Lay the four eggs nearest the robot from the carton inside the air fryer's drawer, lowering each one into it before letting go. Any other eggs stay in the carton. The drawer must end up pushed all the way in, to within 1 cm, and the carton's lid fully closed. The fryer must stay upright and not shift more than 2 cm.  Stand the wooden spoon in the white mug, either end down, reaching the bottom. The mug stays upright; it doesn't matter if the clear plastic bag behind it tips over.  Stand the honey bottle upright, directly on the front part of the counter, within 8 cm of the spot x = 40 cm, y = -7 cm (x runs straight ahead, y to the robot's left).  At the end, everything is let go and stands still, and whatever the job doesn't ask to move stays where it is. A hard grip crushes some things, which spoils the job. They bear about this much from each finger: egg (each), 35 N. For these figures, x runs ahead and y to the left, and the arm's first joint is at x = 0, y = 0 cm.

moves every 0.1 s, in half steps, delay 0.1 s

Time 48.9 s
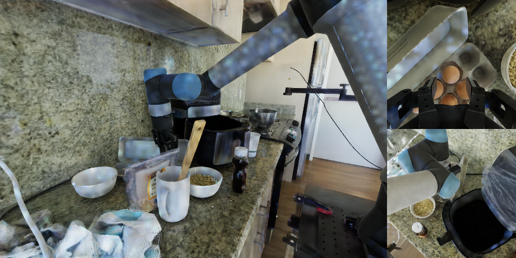C515 R476572416510599509568500426046

R501508504
R501506504
R502504502
hold
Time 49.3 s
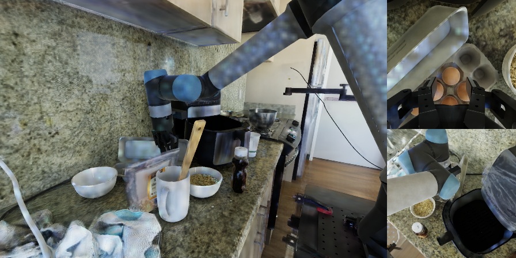C515 R477573417510599510567500426046

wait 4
R500512500
R502526502
R501538504
R503548504
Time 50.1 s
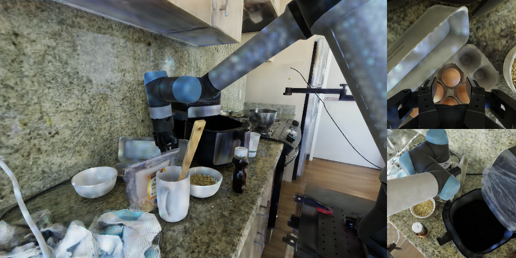C515 R477574417510599510567500426046

R503548504
R503546504
R504534503
R502522502
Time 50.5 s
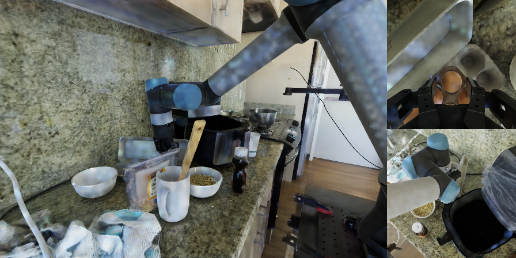C515 R477580417510599510567500426046

R502512502
R500506500
hold
hold
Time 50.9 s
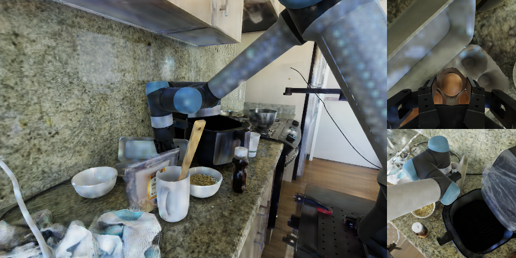C515 R477582418510599510567500426046

hold
R500500500500500498487
R500500500500500498487
R500500500500500498487
hold
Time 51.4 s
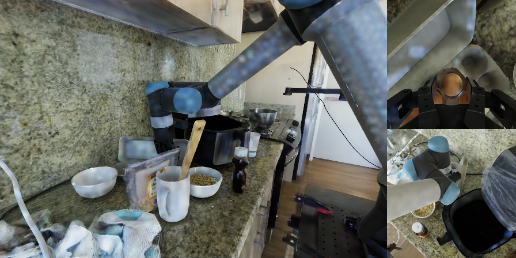C515 R477582418510599510567500426040

hold
R500498498
R498486498
R496474497
R495452495
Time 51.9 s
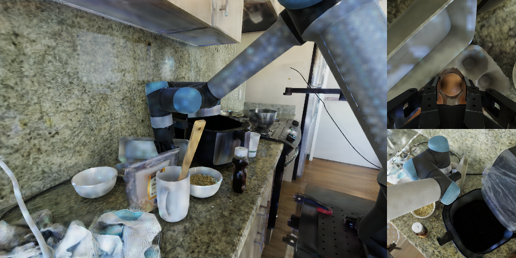C515 R478582418511599510567500426034

R491430495
R491426495
R491428495
R492444497
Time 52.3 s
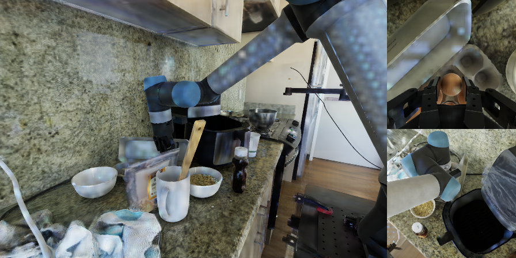C515 R477576417512599509567499426034

R494458499
R494470501
R496478501
R496484501
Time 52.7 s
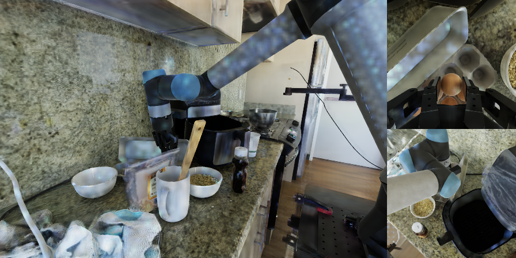C515 R477572416512599509567499426034

R496490501
R498496500
hold
hold
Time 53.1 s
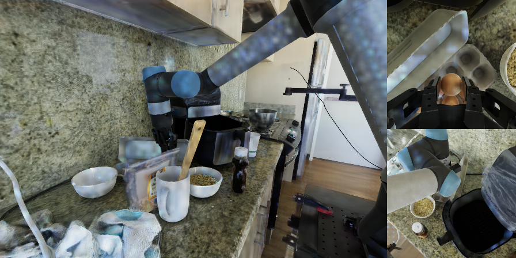C515 R476570417511599510567500426034

R500506500
R500506500
R500506500
R502506500
R502506498
R502506498
R502506498
R502504500
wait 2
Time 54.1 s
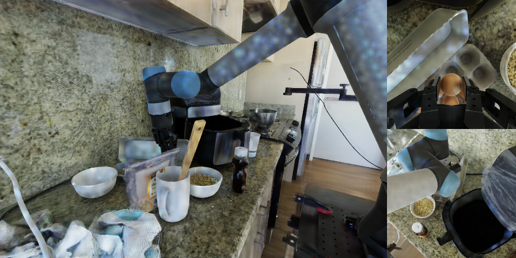C515 R476570417511599510567500426034

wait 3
R500486500
R500472500
R512440504499520506500
R523408509500538512500
R544370518503568521500
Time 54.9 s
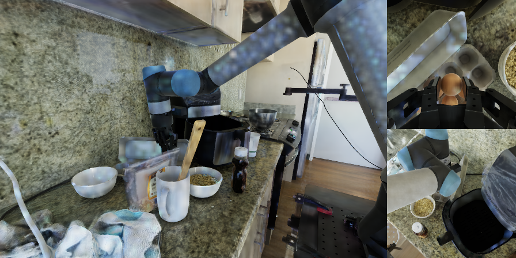C515 R477569416511599509566499425034

R561342524504594529500
R575324530504612533500
R585314532503624537500
R597326543503628537500
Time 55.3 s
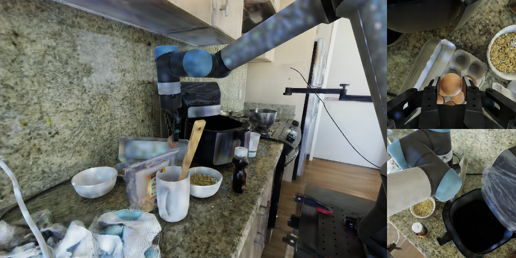C515 R483552419504600507536505407034

R608344553503630537500
R625382575503626535500
R639416593504622533500
R651446609504618531500
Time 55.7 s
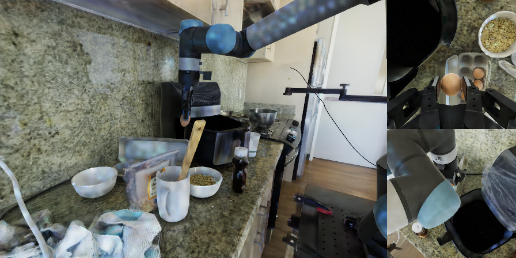C515 R496534426494599509483508402034

R659468620504614531500
R650494619504606531500
R636514613502596529500
R593560589496574528500
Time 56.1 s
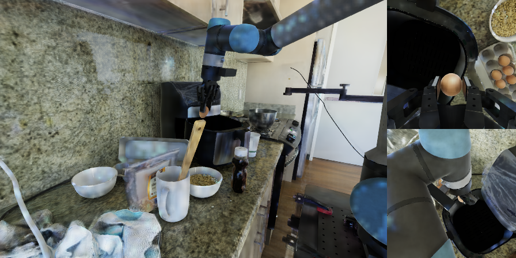C515 R514530440487598515439504421034

R553600568490552527500
R516634547486532528500
R490660531484518528500
R477654519487510524500
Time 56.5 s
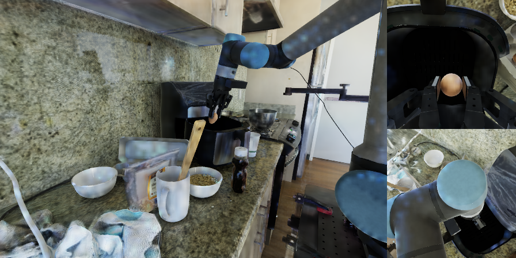C515 R522543450479597515421492440034

R474642515487504518500
R475614509492502513500
R479592507495502509500
R481570506
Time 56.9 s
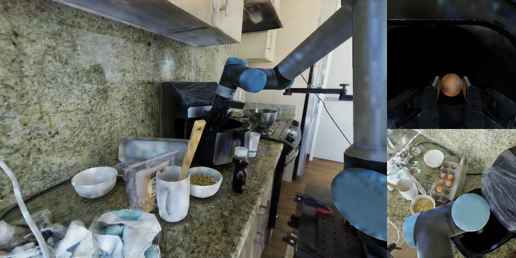C515 R519558451472595511421484441034

R483556506
R489538505
R492524503
R494512501
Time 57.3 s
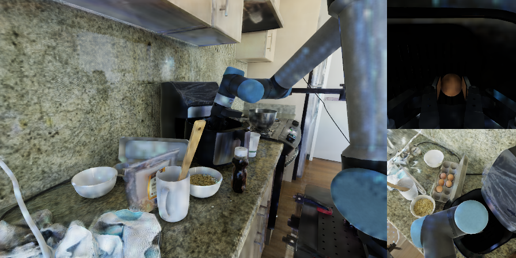C515 R517566452471595510421482442034

R496506499
hold
hold
hold
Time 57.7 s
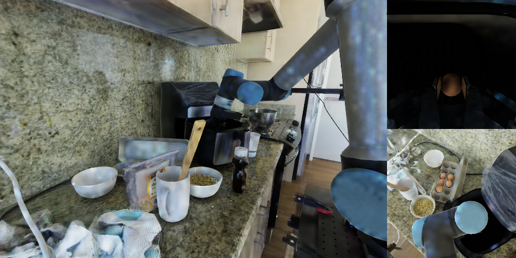C515 R517567452470595510420481442034

hold
hold
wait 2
R500498500500500498512
R500498500500500498512
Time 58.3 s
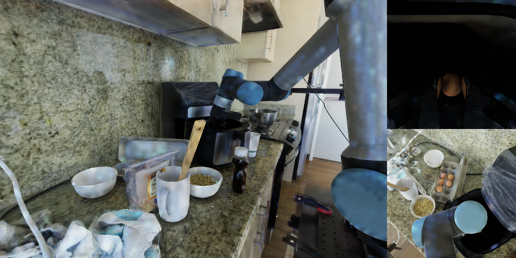C515 R517567452470595510420481442034

R500498500500500500512
R500496502500500500512
R504484501
R508472499
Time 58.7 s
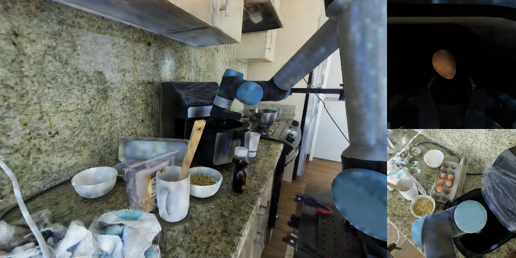C515 R517567452471595510420482442046

R517440496502500498500
R525414495
R535376493510500489500
R544346490515500482500
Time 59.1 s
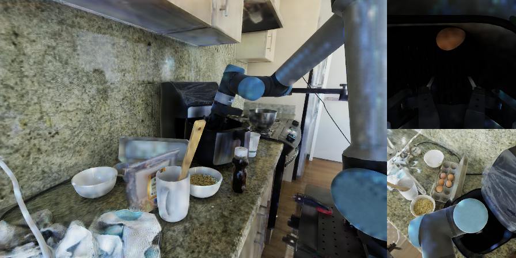C515 R518562451471595510420482442046

R533338480520492474500
R520338468520486470500
R477372442516466470500
R440406421510448471500
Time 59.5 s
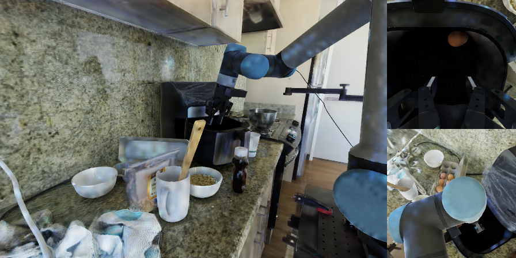C515 R522544449480597516421493440046

R400440400504432472500
R374466384499420474500
R361494378497414475500
R355518376495410475500
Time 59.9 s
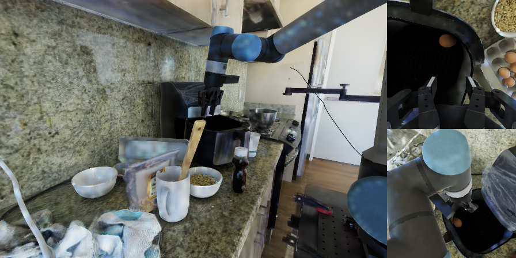C515 R512535438488598514438504421046

R359552378493408477500
R365580381491408479500
R372606386491410481500
R378622389488410482500
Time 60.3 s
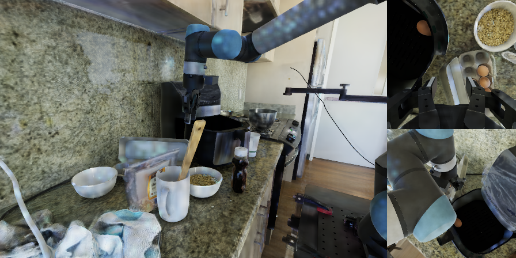C515 R495540423493599508472506404046

R387634396490416485500
R394642403490422487500
R421640429493442491500
R446638450495460493500
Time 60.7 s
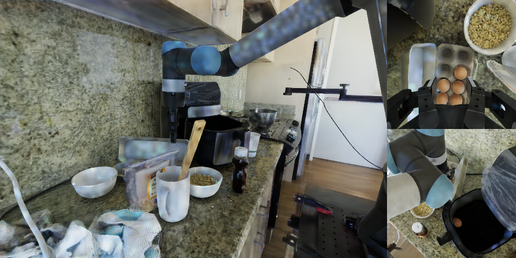C515 R481555410498600502507502400046

R468614471496476497500
R484594486498488498500
R493564493498494500500
R499542496
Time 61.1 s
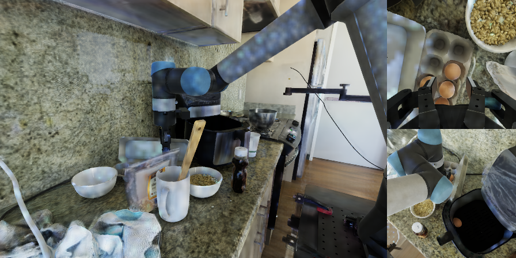C515 R476569406500600500520500402046

R500524498
R500516498
R500510498
R500508498
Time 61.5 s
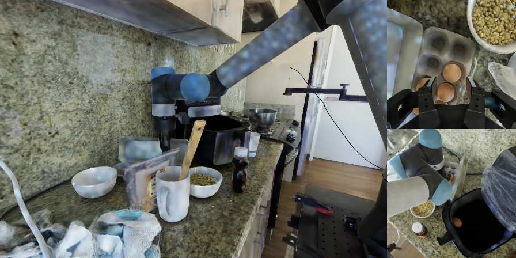C515 R476572406500600500521500402046

R500506498
R502506498
R502504500
R500502500
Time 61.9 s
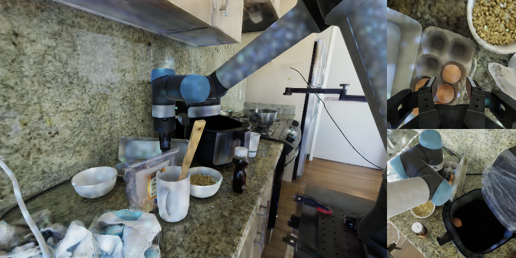C515 R476573406500600500521500402046

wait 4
R500510500
R502524500
R502536500
R502546500
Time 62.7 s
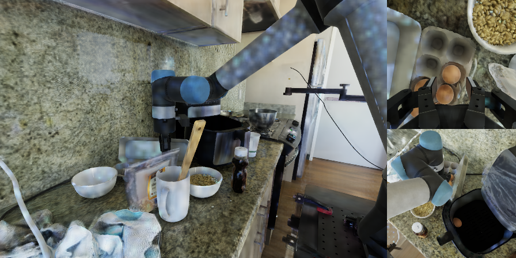C515 R476574406500600500521500402046

R502548500
R502546500
R502534500
R502522500
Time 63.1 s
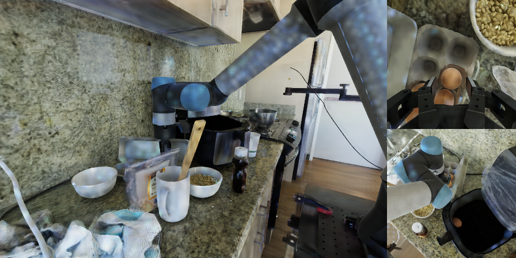C515 R476579405500600500521500402046

R502514500
R502508500
R502504500
hold
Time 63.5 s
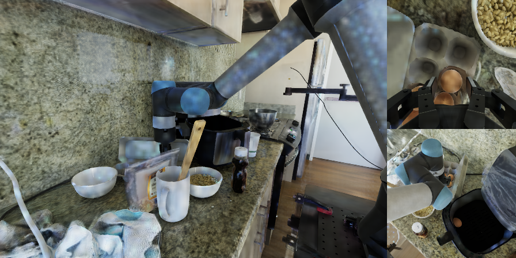C515 R476582405500600500521500402046

hold
hold
hold
R500498500500500500487
R500498500500500500487
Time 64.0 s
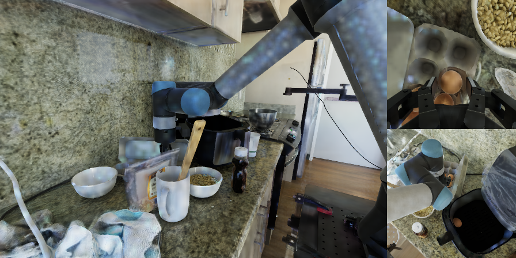C515 R476582405500600500521500402046

R500498500500500500487
R500496500
hold
hold
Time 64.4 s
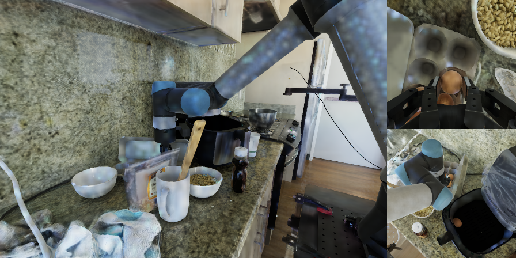C515 R476582405500600500521500402034

R498486500
R498474500
R498450502
R498430502
R496428501
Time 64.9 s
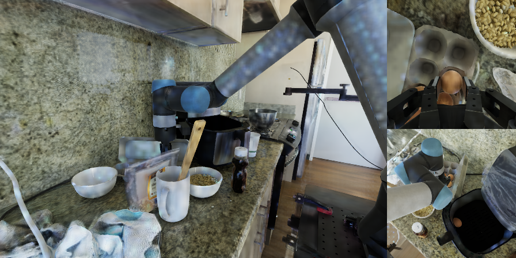C515 R477580405501600499521499402034

R496434501
R496450501
R496466501
R498478502
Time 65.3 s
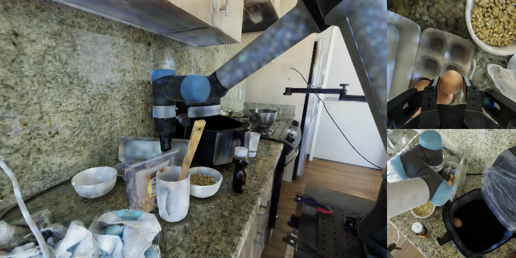C515 R477573405501600499521499402034

R498486502
R498490502
R496494501
R498496502
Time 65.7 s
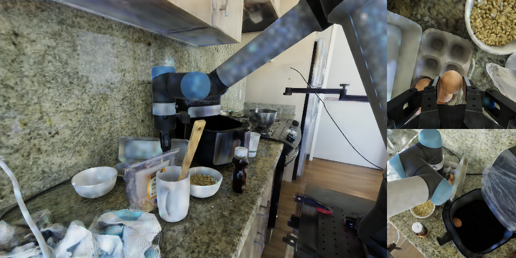C515 R476571405500600499521499402034

hold
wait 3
R500488500
R500474500
R511444512502512502500
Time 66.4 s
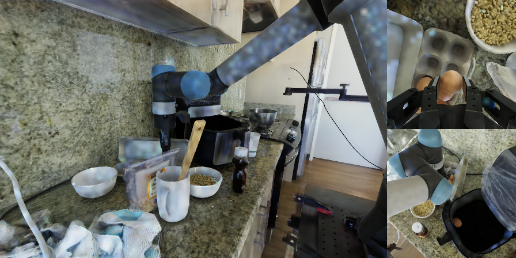C515 R476570406500600500521500402034

R523418521504524503500
R543386542505544507500
R559362556507560509500
R574342568509572511500
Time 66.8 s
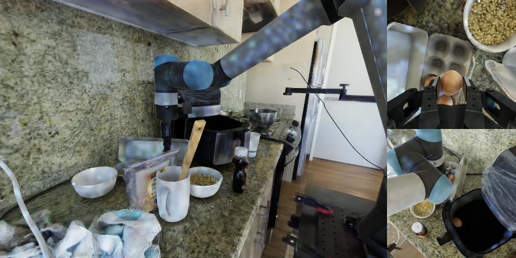C515 R478561408498600501512501401034

R581332575509580511500
R592338585508582513500
R601350590508582513500
R618384601508578515500
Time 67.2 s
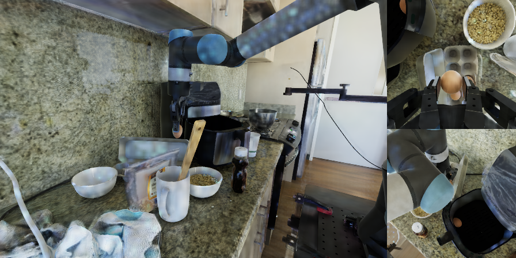C515 R489539418494600507476505403034

R633414609508574517500
R648446619506570517500
R657472624506568519500
R665488627506564519500
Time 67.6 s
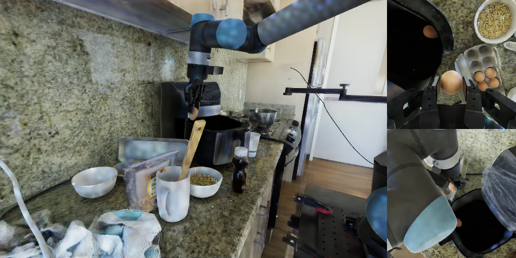C515 R502529430490599512451506413034

R668496630506564519500
R657516624506558515500
R646532618508554513500
R612578600512540504500
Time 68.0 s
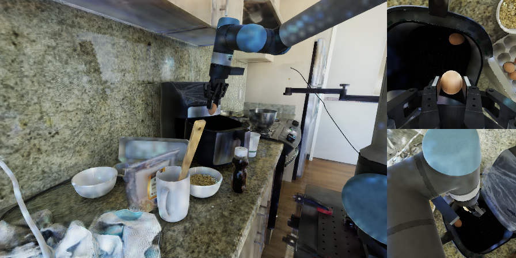C515 R521528446487597518429503429034

R579618585513528494500
R550652567516516486500
R529676556515510480500
R516670545513504482500
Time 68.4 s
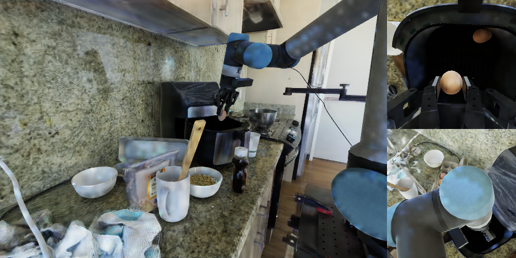C515 R532539458490596526421508440034

R509656536510502483500
R505630525508502487500
R503608521503500490500
R502586514
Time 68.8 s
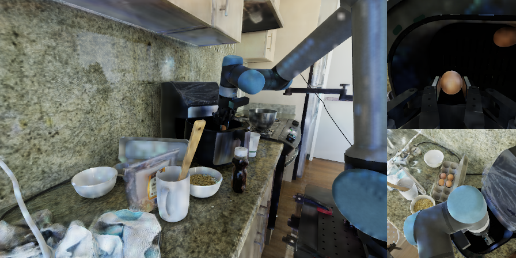C515 R534557463497595531421517442034

R501572510
R501552506
R500538502
R500526498
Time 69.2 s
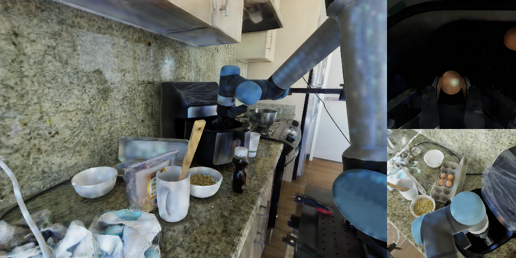C515 R534564465499595532421519442034

R501520496
R503516496
R503514496
R501512496
